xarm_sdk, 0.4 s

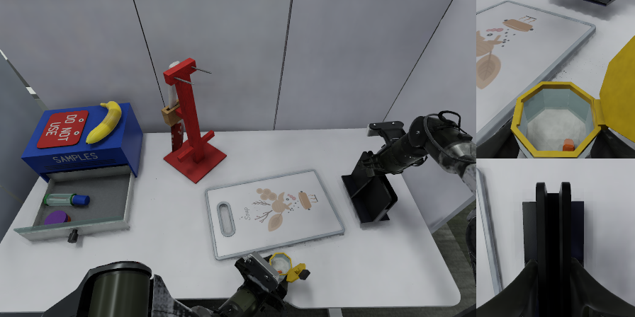R 397 -360 137, 29 2 -96, 11 -99 2, 20. L 182 -96 36, 64 -61 -46, -70 -72 -1, 51. Camera -11 -10 699, 63 2 -78, 1 -100 -2
right.set_servo_cartesian([397.5, -359.8, 137.3, 179.0, -16.6, 6.6])
right.set_gripper_position(168)
left.set_servo_cartesian([181.9, -96.0, 35.9, -178.4, -62.3, -45.5])
left.set_gripper_position(437)

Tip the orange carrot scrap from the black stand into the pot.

right.set_servo_cartesian([408.5, -388.2, 109.4, 180.2, -16.5, 8.1])
right.set_gripper_position(0)
left.set_servo_cartesian([168.7, -85.6, 16.1, -179.0, -62.1, -48.3])
left.set_gripper_position(92)
